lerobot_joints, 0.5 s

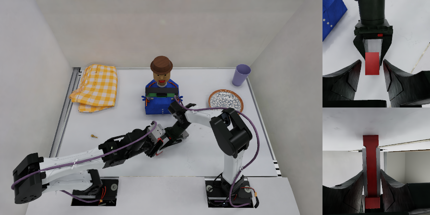R joints 36 110 67 -46 -45 90, 182 8 69, -43 58 -70, -80 -59 0, 31. L joints -63 63 35 -2 -9 -3, 176 18 134, 53 -68 -51, -80 -59 -4, 47. Camera -139 -17 935, 53 2 -85, 1 -100 -2
{"right_j1.pos": 36.2, "right_j2.pos": 110.2, "right_j3.pos": 67.1, "right_j4.pos": -46.4, "right_j5.pos": -44.7, "right_j6.pos": 89.6, "right_grip.pos": 33, "left_j1.pos": -63.0, "left_j2.pos": 63.0, "left_j3.pos": 34.6, "left_j4.pos": -2.1, "left_j5.pos": -9.1, "left_j6.pos": -2.9, "left_grip.pos": 49}

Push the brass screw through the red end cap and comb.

{"right_j1.pos": 36.2, "right_j2.pos": 110.2, "right_j3.pos": 67.1, "right_j4.pos": -46.4, "right_j5.pos": -44.7, "right_j6.pos": 89.6, "right_grip.pos": 22, "left_j1.pos": -63.2, "left_j2.pos": 54.0, "left_j3.pos": 36.7, "left_j4.pos": -14.6, "left_j5.pos": -10.2, "left_j6.pos": -4.6, "left_grip.pos": 50}
